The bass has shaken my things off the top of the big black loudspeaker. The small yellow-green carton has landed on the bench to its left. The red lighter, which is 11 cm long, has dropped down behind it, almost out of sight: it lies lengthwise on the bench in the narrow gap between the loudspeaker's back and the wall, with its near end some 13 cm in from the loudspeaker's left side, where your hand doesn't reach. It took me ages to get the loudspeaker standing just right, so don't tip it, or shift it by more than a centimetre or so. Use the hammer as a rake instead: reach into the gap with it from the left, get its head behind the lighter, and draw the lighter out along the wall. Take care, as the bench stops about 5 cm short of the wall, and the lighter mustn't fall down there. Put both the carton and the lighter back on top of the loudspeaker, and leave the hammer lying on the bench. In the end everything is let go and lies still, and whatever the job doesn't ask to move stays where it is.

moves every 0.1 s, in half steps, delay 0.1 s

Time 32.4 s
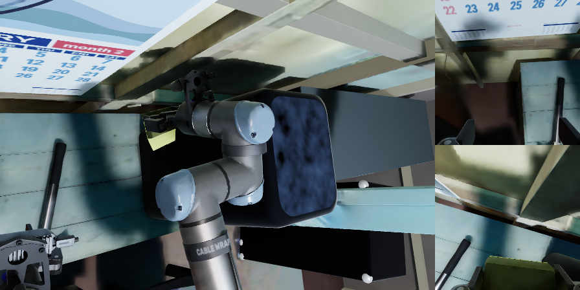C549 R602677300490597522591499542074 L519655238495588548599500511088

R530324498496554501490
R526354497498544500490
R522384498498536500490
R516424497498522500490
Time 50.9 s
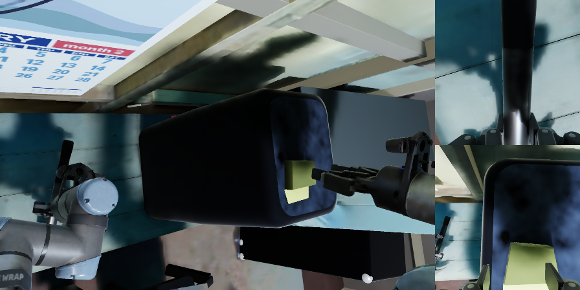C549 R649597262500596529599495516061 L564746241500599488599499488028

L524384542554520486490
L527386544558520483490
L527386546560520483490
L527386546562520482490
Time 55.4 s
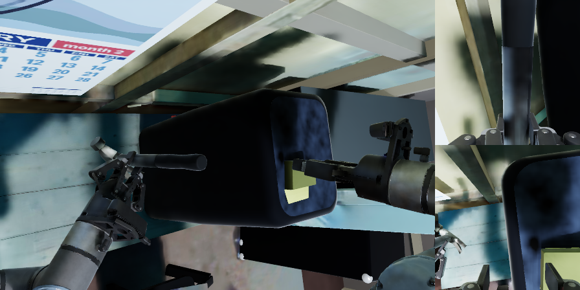C549 R636601266493597524600507501061 L583666272553517583581518444028

R340550514471552528500
R336550507468554526500
R337548500466554525500
R342546493465552521500
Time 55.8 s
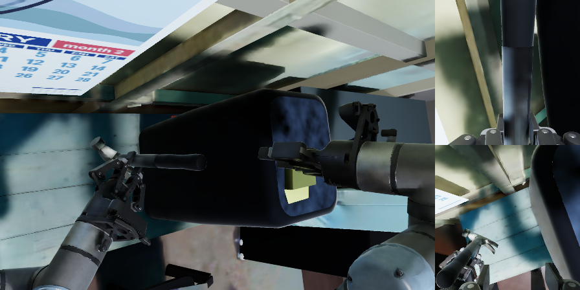C549 R617607268486598515596517478061 L583666272553518583581518444028

R351544488466550517500
R365540485468546512500
R383534484471540510500
R405528483475532507500
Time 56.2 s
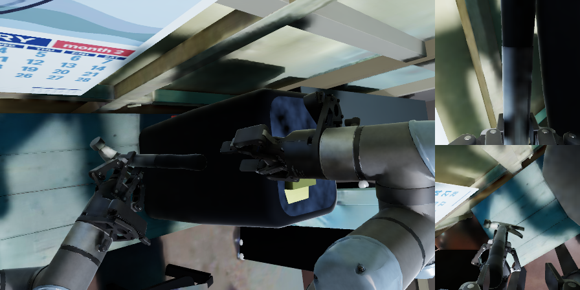C549 R599612267480598505588520456061 L583666272553518583581518444028

R430520487483524505500
R456514492488516502500
R475508495492508501500
R485506499
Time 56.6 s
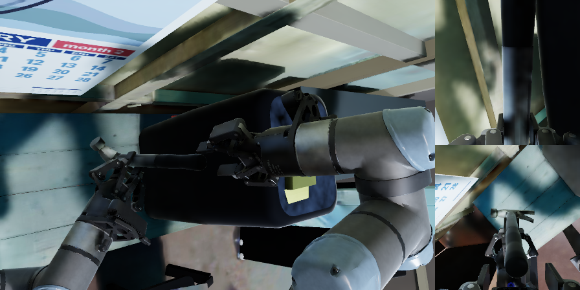C549 R590615265478598500582518445061 L583666272553518583581518444028

R492504500
R496502501
hold
hold
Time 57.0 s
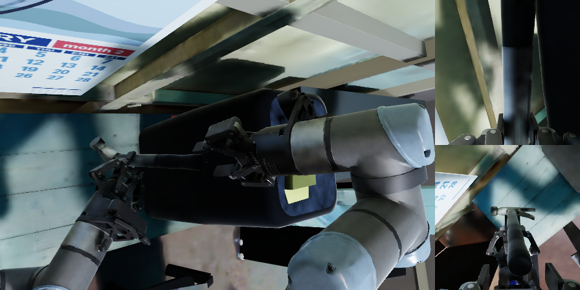C549 R589615265478597498581517444061 L583666272553518583581518444028

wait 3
R498512500502500500492
R496524501502500500492
R496534503502500500492
R496538501
R496540503
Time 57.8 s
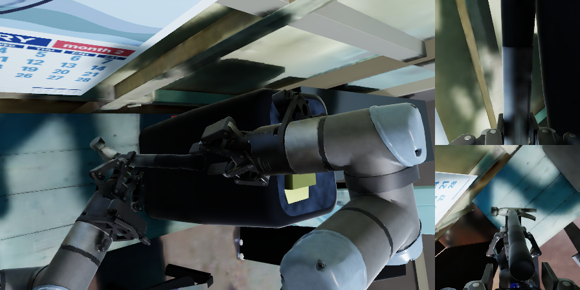C549 R588618265478598498581517444053 L583666272553518583581518444028

R496538503
R496534501
R496532501500500500492
R496528501500500500492
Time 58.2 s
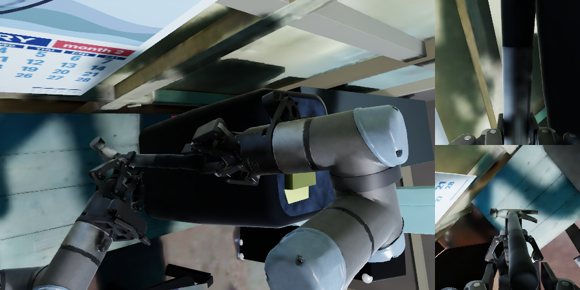C549 R588622266478598499581518444053 L583666272553518583581518444028

R498526500500500500492
R498524500
R498522500
R498520500
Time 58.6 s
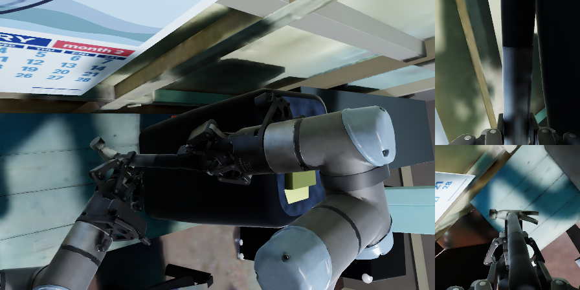C549 R587626266478598498581517444045 L583666272553518583581518444028

R498518500
R498516500
R500514500
R500512500
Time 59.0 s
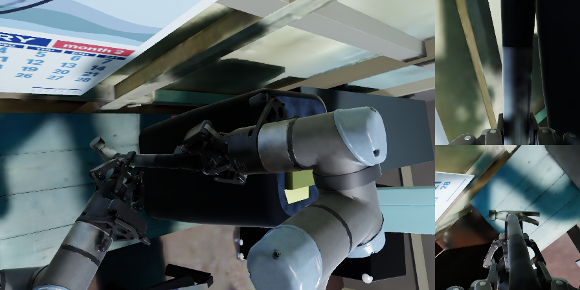C549 R587628266478598498581517444045 L583666272553518583581518444028

R500510498
R500508498
R500508498
R500508500
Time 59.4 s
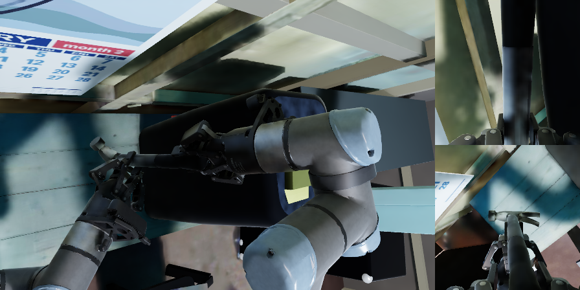C549 R587630266478598498581517444045 L583666272553518583581518444028

R500508500
R500508500
R500508500
R500506498
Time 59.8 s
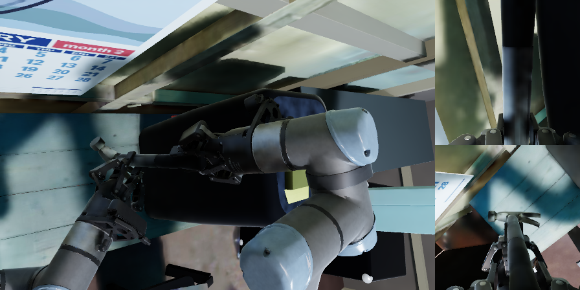C549 R586631266478598498581517444045 L583666272553518583581518444028

R500506498
R500506498
R500506500
R500506500
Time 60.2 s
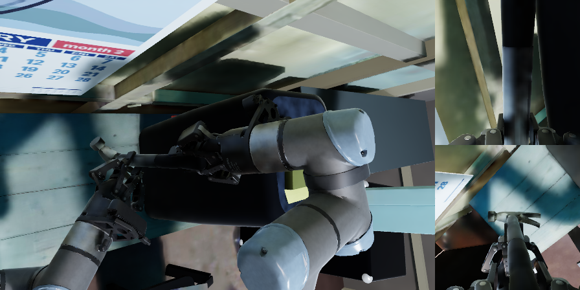C549 R586632266478598498581517444045 L583666272553518583581518444028

R500506500502500500460
R500504500502500500460
R500502498502500500460
hold
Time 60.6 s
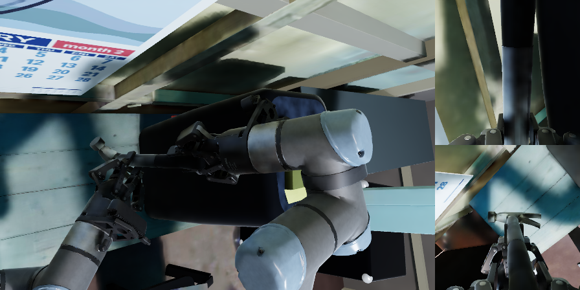C549 R586632266478598499581517444039 L583666272553518583581518444028

R500500498500500500468
R500500500500500500467
R502500500500500500467
hold
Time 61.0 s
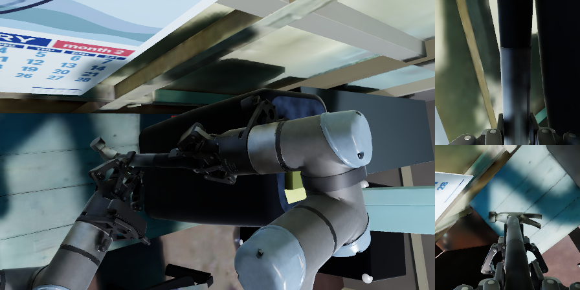C549 R586633266478598499581518444032 L583666272553518583581518444028

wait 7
L498498500500500500527
L498498500500500500527
L498498500500500500527
L498498500500500500527
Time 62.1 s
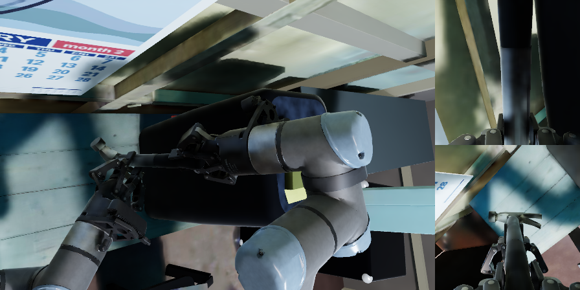C549 R586633266478598499581518444032 L583666272554518583581518444028

L498500500500500500527
L500502500500500500512
hold
hold
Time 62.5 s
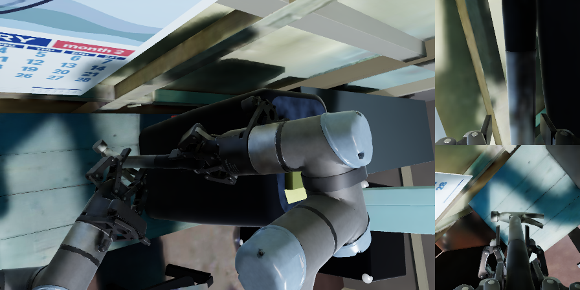C549 R587633266478598499581517444032 L583665272554517583581518444055

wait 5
L494500491
L486496480
L480494471
L483492473
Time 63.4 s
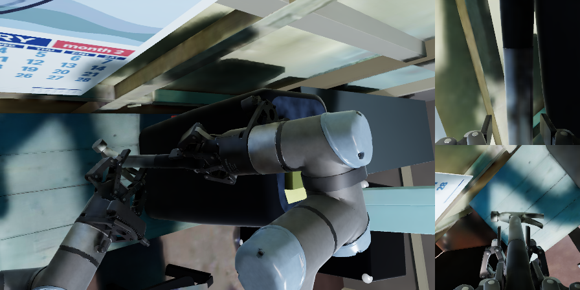C549 R586633266478598499581518444032 L582666270554517583581518444054

L465470456496496501500
L450450438492492500500
L435412435484484501500
L427382435478478500500
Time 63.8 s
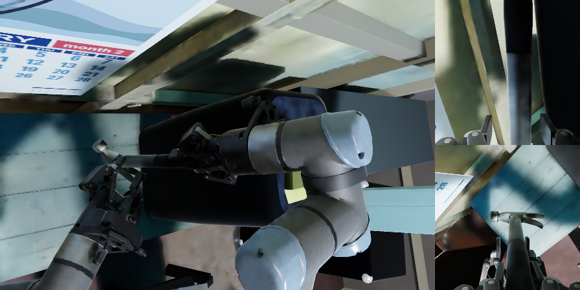C549 R586633266478598499581518444032 L579663266552519583582517445054

L421358440472474501500
L438382455478478500500
L438374455476476501500
L437368455474474501500
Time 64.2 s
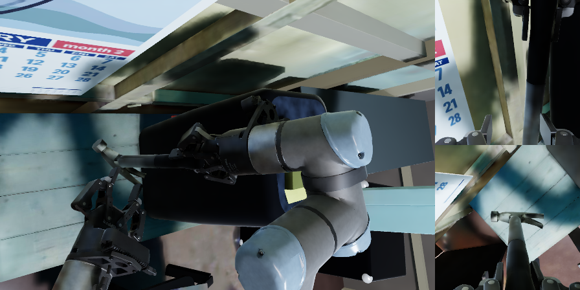C549 R586633266478598499581518444032 L570649259545528585586512451054

L430354454470470502500
L426340451468468502500
L441374458476476503500
L441370456474474503500
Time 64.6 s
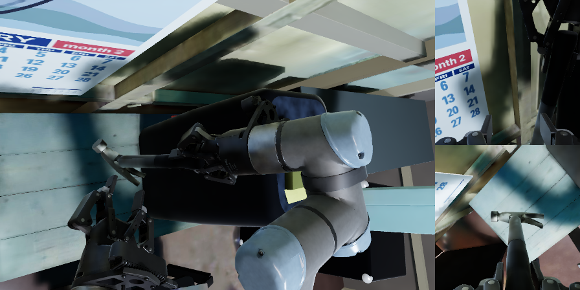C549 R586633266478598499581518444032 L562633255534538586591507460054

L438366455474474501500
L430352452472472501500
L425340449468468502500
L441374458476476501500
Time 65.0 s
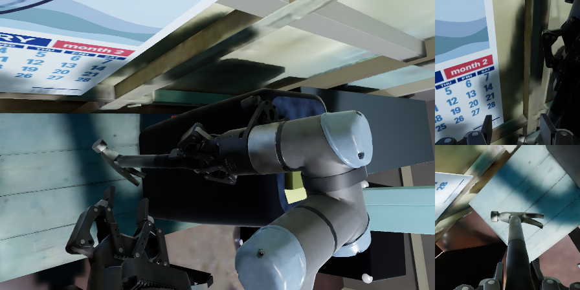C549 R586633266478598499581518444032 L555617250525548584595504470054

L439372457474474501500
L439370457474474501500
L432356454470472502500
L437368457474474501500
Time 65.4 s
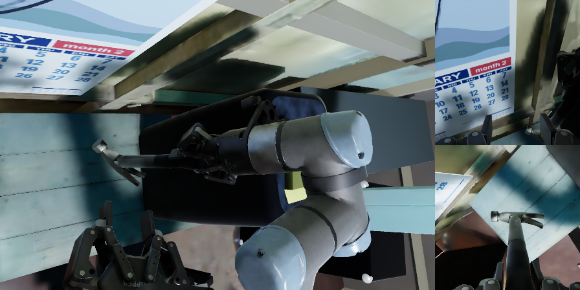C549 R586633266478598499581518444032 L547601245516558580598501480054

L446386461476478503500
L462420473484484501500
L476450482490490500500
L488472488496494501500
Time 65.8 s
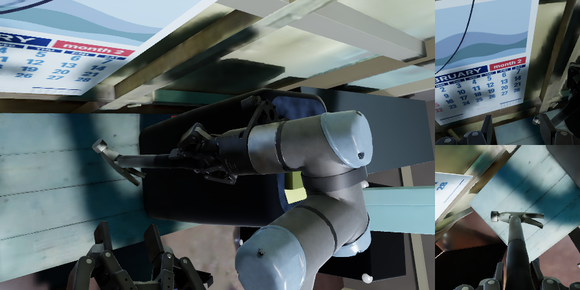C549 R586633266478598499581518444032 L541587241508566575599500489054

L493486493
L497492496
L497494496
L500496498
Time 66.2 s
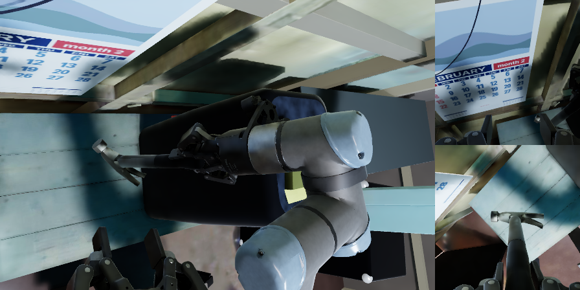C549 R586633266478598499581518444032 L539585240506567574600500491054

hold
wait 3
R498504500500506500490
R496510501500510502490
R492520501500522502490
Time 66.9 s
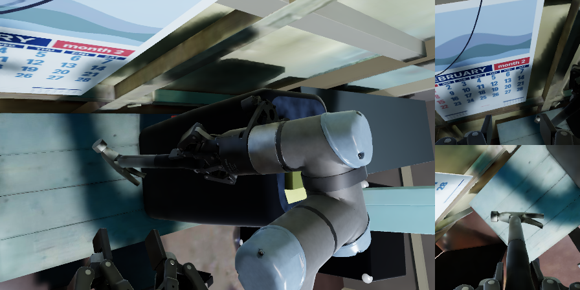C549 R586633267478598499580518443032 L539584240506567574600501491054

R490530500500530502490
R490530500500532502490
R488536502502536502490
R488538502502540502490
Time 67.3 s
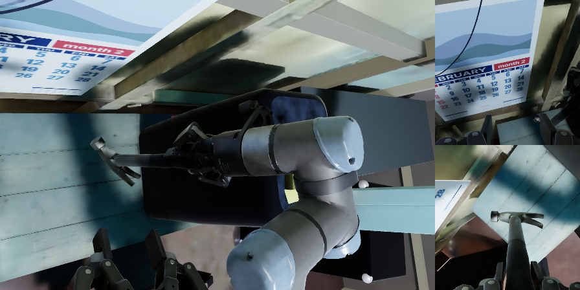C549 R585636267477597502574518435032 L539584240506567574600501491054

R488542502502542502490
R487544505502544502490
R487546505502544502490
R487546505502546502490
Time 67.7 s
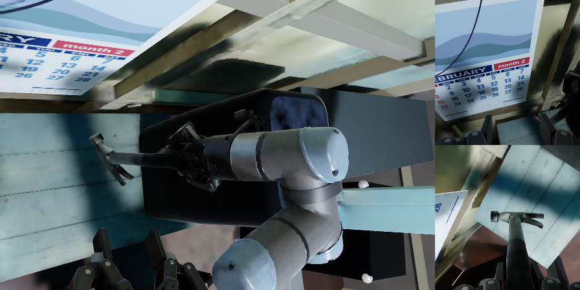C549 R584641267478597506562519424032 L539584240506567574600501491054

R487546507504546501490
R485546507504546501490
R485546507505546503490
R485546509507546503490
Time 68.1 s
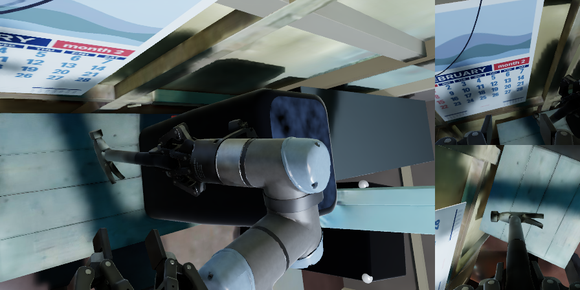C549 R582646268479597512546520414032 L540584240506567574600501491054

R485544509507546503490
R486544511507544503490
R486544511507544503490
R486544513509544502490
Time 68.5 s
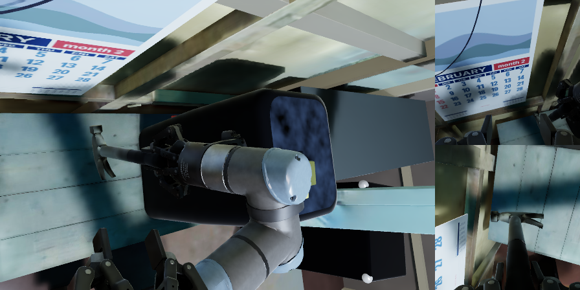C549 R580653270481596519527523407032 L540584240506567574600501491054

R486544513509544502490
R486544513510546500490
R486544513510546500490
R486544513510544500490
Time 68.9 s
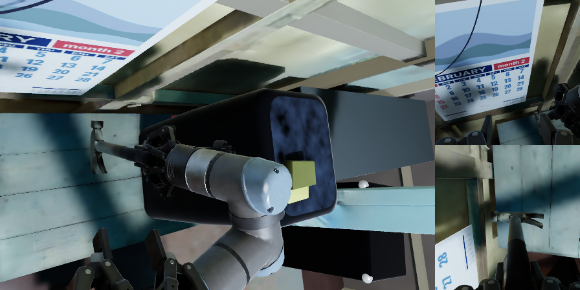C549 R579657271484596524511526404032 L540584240506567574600501491054

R490534510508534500490
R490534512508534500490
R490534512508534500490
R488538514510538500490
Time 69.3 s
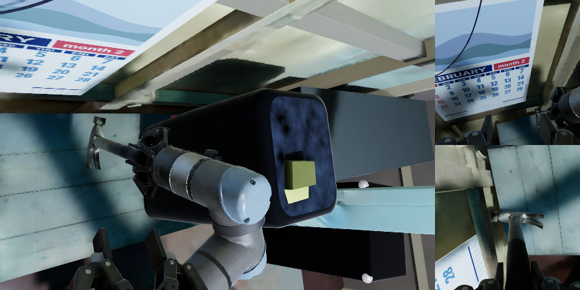C549 R577663273489595531494530405032 L540584240506567574600501491054

R492530512508530500490
R490532512510532498490
R490532514510534498490
R488536514512538498490
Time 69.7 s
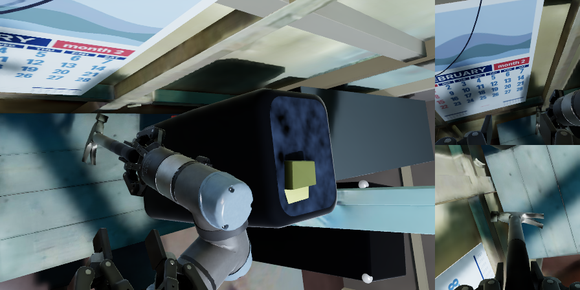C549 R576666274493594535482533407032 L540584240506567574600501491054

R492530512510530498490
R490532514509532496490
R490534514509534496490
R489538516511536496490
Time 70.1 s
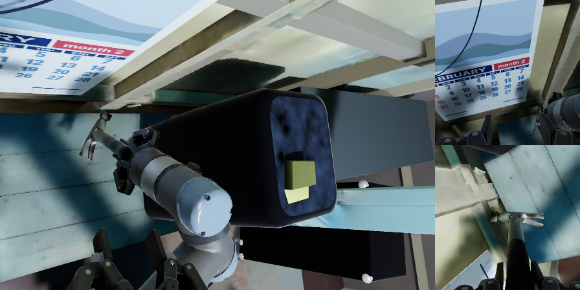C549 R575670276500592539470537412032 L540584240506567574600501491054

R490532514509530496490
R491532516509532496490
R489534516511534494490
R489538518511536494490
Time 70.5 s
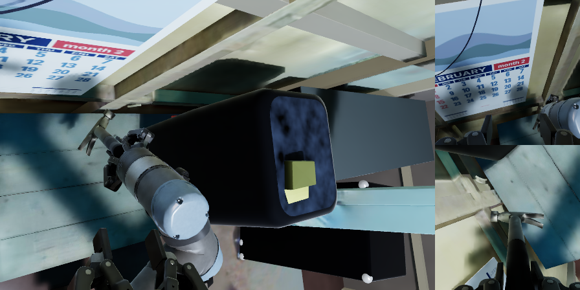C549 R573675278508590543458542419032 L540584240506567574600501491054

R491530516509530494490
R491532516509530492490
R491534516511532492490
R491538518510536490490
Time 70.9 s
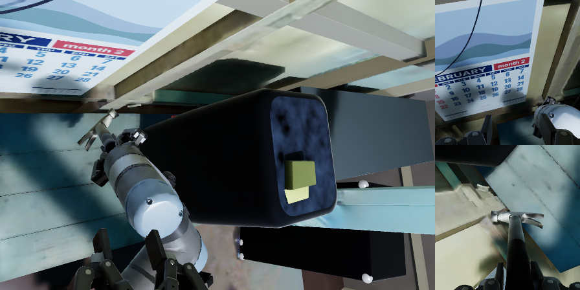C549 R572678280516588545449546428032 L540584240506567574600501491054

R492530514509528492490
R493532516511530492490
R491532518510532490490
R490534520512536490490
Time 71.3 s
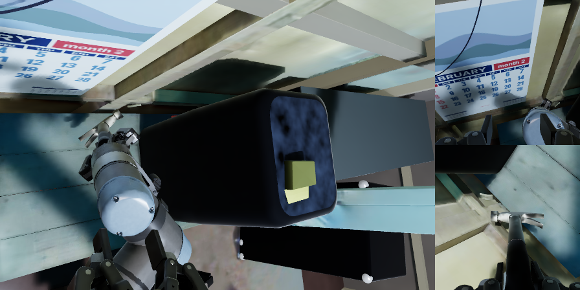C549 R571683282525585545441551437032 L540584240506567574600501491054

R491528516508528490490
R491530516510530490490
R491530518510530488490
R490534520510534488490
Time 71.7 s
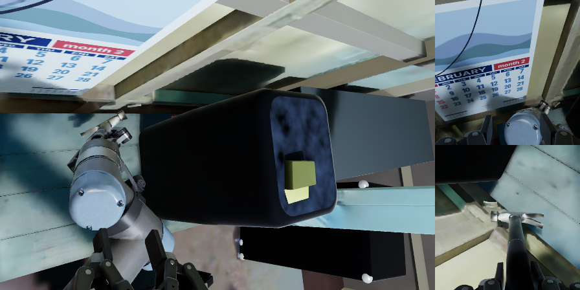C549 R570686284535582545436556447032 L540584240506567574600501491054

R491528518508528488490
R491528518508530488490
R489530518508532486490
R490532520510534486490
